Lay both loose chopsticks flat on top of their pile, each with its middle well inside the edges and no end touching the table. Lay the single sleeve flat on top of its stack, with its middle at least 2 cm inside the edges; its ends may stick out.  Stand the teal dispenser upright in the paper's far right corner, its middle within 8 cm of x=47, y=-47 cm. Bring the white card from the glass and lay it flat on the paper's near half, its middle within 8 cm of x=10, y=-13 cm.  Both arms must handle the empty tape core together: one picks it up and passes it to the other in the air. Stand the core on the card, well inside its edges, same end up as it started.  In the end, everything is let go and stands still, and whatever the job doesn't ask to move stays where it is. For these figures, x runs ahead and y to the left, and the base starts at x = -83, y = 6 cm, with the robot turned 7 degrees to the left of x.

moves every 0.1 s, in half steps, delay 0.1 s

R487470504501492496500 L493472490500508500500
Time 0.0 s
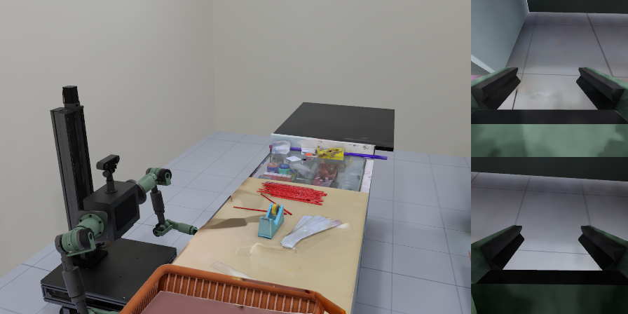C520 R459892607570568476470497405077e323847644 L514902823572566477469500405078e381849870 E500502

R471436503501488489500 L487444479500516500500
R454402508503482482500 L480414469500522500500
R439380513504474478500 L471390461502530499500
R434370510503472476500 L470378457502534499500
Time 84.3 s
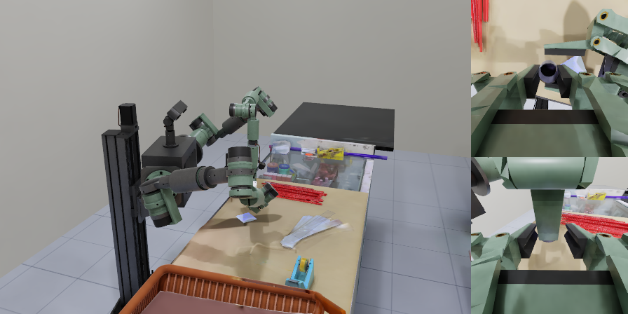C520 R514686652504527596600500496037e498618509 L513684652499600500497500400025e521598728 E500541

R500500500500500500492
R500500500500500500492
R500500500500500500492
R500500500500500500492
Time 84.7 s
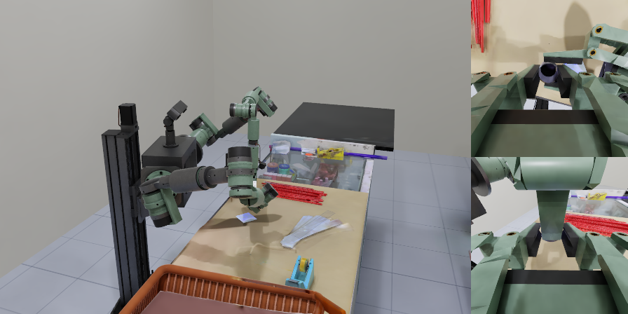C520 R514686653503526596600500496029e499618509 L514684652500600500497500400025e521598728 E500541

R500500500500500500495
R500500500500500500495
R500500500500500500506
hold
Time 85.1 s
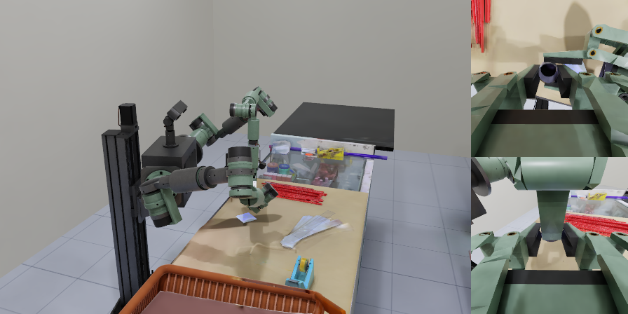C520 R514686653503526596600500496029e499618509 L514684652500600500497500400025e521598728 E500541

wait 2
L502498500500500500518
L502496500500498500518
L500494500500500500514
L500492502
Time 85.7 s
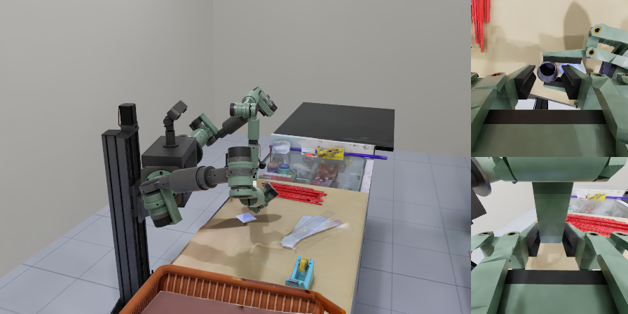C520 R514686653503526596600500496029e499618509 L513684652499600500497500400041e520597728 E500541

L501464504
Re499490506 L501436508
R491514475e488494487 L501444558
R482526450 L503460606
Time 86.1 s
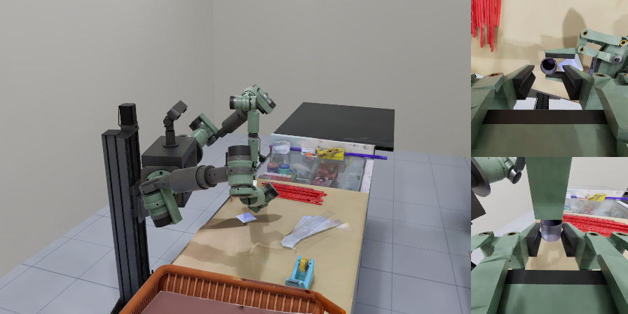C520 R513687650504526596600500496029e496618506 L513673660499600500497500400041e521594738 E500541

R475536433 L506466626
R472540423 L507466634
R480542440 L507476602
R487544461 L507482568
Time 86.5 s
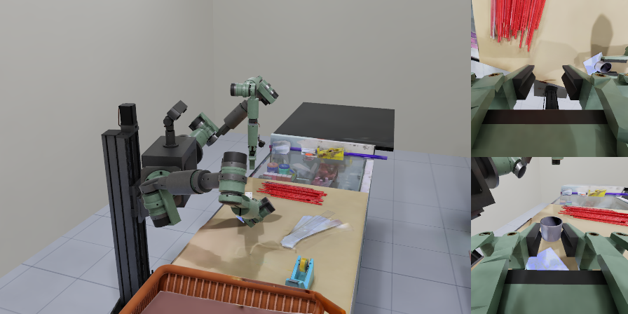C520 R508696636504527596600500496029e492622500 L514667684499600500497500400041e525590757 E500541

R494546483 L502492532
R497548494 L501498510
R500536498
R500526500e515512508
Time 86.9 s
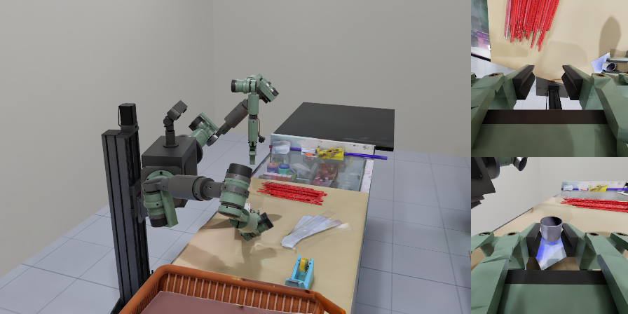C520 R507704634504526596600501496029e493627498 L515667687499600500497500400041e525589762 E500541

R500512500e509500509
R498502500
hold
hold
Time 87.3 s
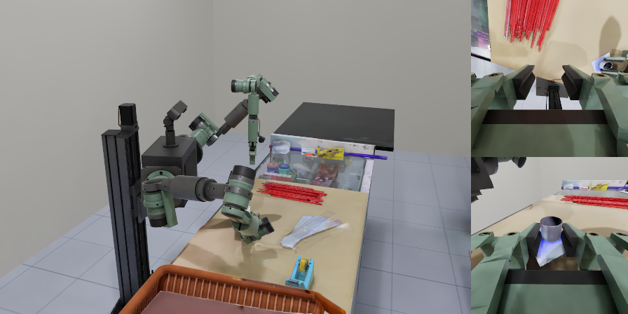C520 R507705635503526596600500496029e494628499 L515667687499600500497500400041e525589762 E500541

R500500500500500500526
R500498500500500500526
R500496498500500500521
R501496496500500500506
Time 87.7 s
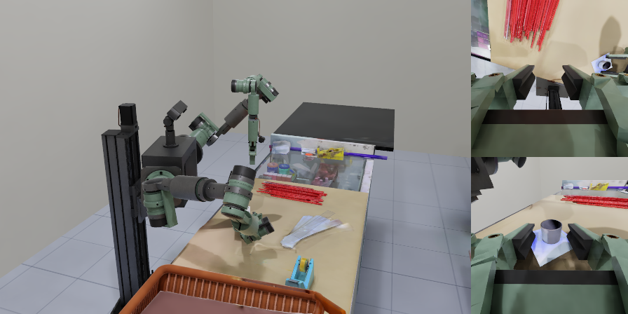C520 R507705635503526596600500496054e493627498 L515667687499600500497500400041e525589762 E500541

R500486482
R498476468
R500464466e465444494
R500454466e459438495
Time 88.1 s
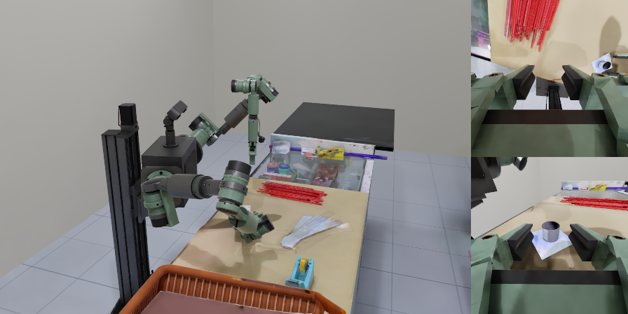C520 R506701629503526596600500497054e488620497 L515667687499600500497500400041e525589762 E500541

R500426456
R499402448
R501418460
R501442472
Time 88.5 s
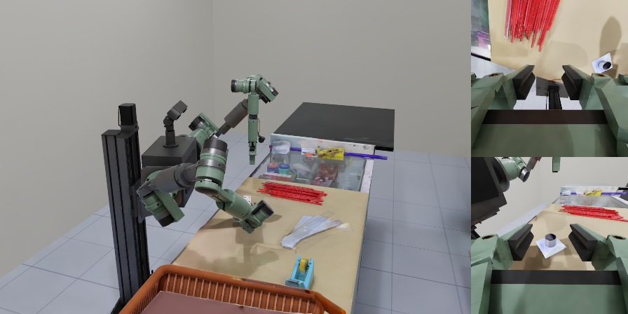C520 R506683620503526597600501497054e475607495 L515667687499600500497500400041e525589763 E500541

R500472486
R502492498
hold
hold
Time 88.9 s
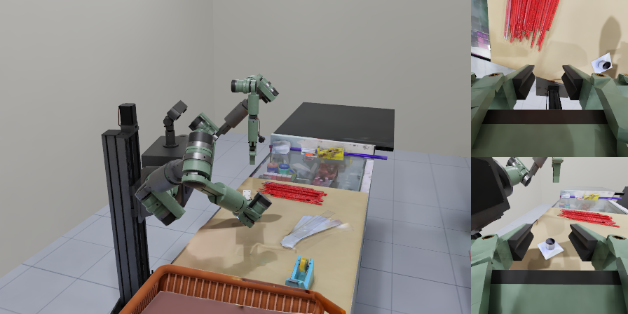C520 R506680618504526597600500496054e469603494 L515667687499600500497500400041e525589762 E500541

hold
hold
hold
hold
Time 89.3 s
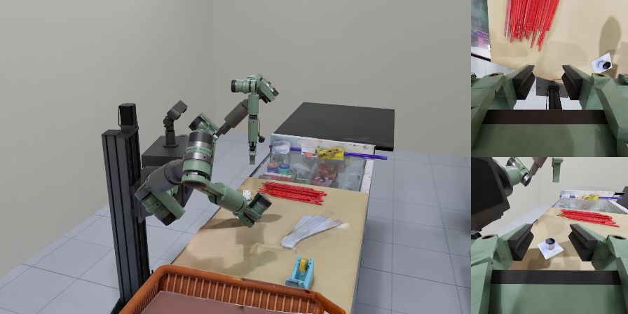C520 R507680618504526597600500496054e469603494 L515667687499600500497500400041e525589762 E500541

hold
hold
hold
hold
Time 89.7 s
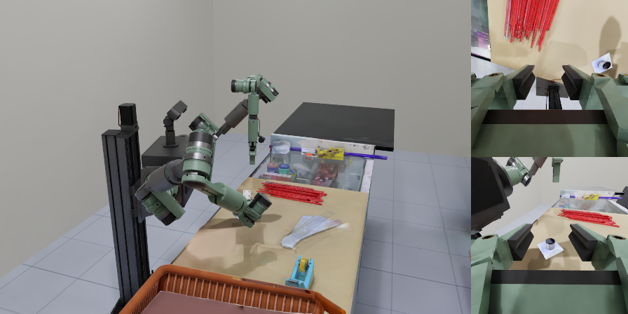C520 R507680618504526597600500496054e469603494 L515667687499600500497500400041e525589762 E500541

hold
hold
hold
hold
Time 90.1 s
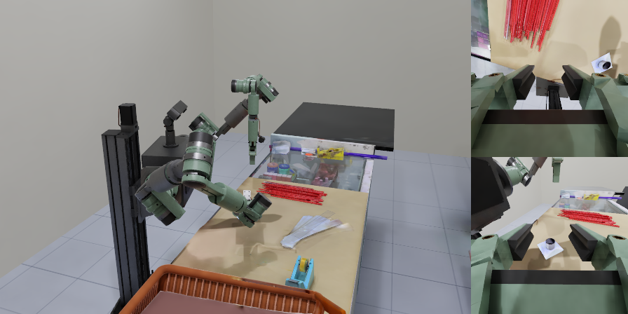C520 R507680618504526597600500496054e469603494 L515667687499600500497500400041e525589762 E500541

done
